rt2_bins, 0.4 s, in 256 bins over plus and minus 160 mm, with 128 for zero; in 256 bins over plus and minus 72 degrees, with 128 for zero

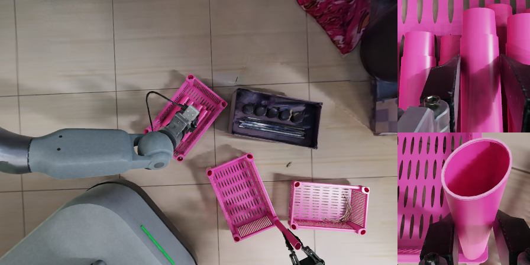R 370 -283 152, 17 66 -73, 97 -25 0, 22. L 412 255 38, 57 11 -82, 18 -98 0, 25. Camera 366 187 750, 0 -1 -100, 76 -65 0

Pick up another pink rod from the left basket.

0 128 128 128 128 128 128 255 128 128 128 128 128 128 255
